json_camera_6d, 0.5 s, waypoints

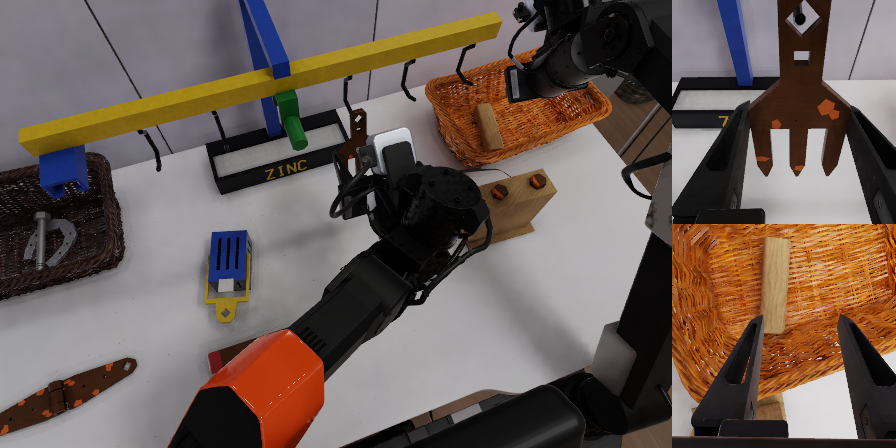R 299 -212 666, 5 -9 99, 98 -19 -6, 44. L 31 -94 552, -33 -72 61, 94 -30 16, 56. Camera 655, 0 -46 -89
{"right": {"position": [0.299, -0.212, 0.666], "rotation": [-0.191, -0.978, -0.081, 0.980, -0.187, -0.065], "gripper": 0.044}, "left": {"position": [0.031, -0.094, 0.552], "rotation": [-0.062, -0.626, -0.777, 0.942, -0.295, 0.162], "gripper": 0.056}}

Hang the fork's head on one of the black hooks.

{"right": {"position": [0.297, -0.211, 0.666], "rotation": [-0.202, -0.976, -0.079, 0.978, -0.197, -0.064], "gripper": 0.045}, "left": {"position": [0.023, -0.105, 0.571], "rotation": [-0.060, -0.628, -0.776, 0.940, -0.297, 0.168], "gripper": 0.015}}
